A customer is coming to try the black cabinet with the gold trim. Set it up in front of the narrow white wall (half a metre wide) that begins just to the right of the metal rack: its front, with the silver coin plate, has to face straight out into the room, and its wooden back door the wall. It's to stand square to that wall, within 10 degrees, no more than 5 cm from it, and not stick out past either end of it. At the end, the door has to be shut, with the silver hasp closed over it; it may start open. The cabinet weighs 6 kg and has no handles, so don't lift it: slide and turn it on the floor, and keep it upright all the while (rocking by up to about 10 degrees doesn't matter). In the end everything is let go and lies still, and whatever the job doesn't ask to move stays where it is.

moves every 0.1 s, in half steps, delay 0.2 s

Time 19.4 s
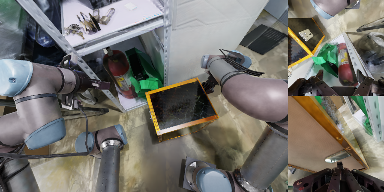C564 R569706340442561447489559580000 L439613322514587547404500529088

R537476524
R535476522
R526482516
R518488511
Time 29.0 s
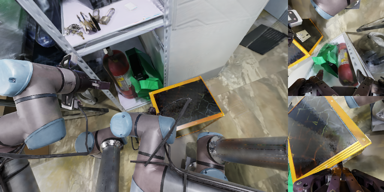C564 R496666292530591528476535410000 L439613322514587547404500529088

R547502499496506497500
R546502501496506497500
R546502501496506497500
R548502502496506497500
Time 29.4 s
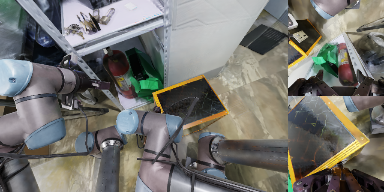C564 R502665292531592525473534410000 L439613322514587547404500529088

R552502502496506497500
R552500502496506497500
R554500503496506497500
R544500501496506497500
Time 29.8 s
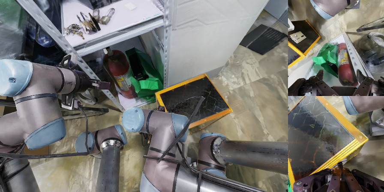C564 R507666292532592523472533410000 L439613322514587547404500529088

R544500501497506495500
R544502503497506495500
R548502504497506495500
R552502504497506495500
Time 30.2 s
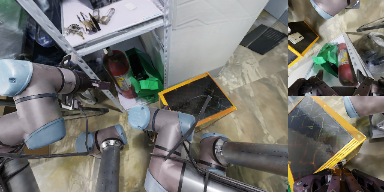C564 R512665293533592521470532410000 L439613322514587547404500529088

R554502505496506497500
R556500505496506497500
R544500503496506497500
R544500505496506497500
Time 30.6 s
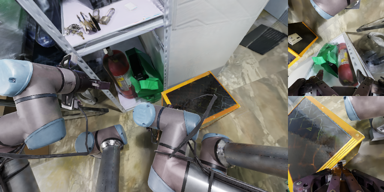C564 R518666293535592519468531410000 L439613322514587547404500529088

R546500505497506495500
R548502506497506495500
R552502506497506495500
R554502507497506495500
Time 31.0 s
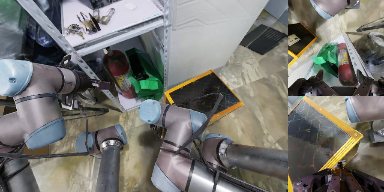C564 R523666294536592517466530411000 L439613322514587547404500529088

R554500507497506495500
R544500505496506497500
R544500505496506497500
R543500507498506498500
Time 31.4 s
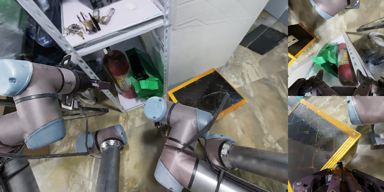C564 R528666295537592515465529411000 L439613322514587547404500529088

R547500508499506496500
R551500508499506496500
R500500500500500500500
hold
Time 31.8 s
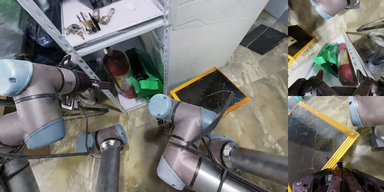C564 R532666295538591514464529411000 L439613322514587547404500529088

R482500497
R480500497
R485500495
R488500498
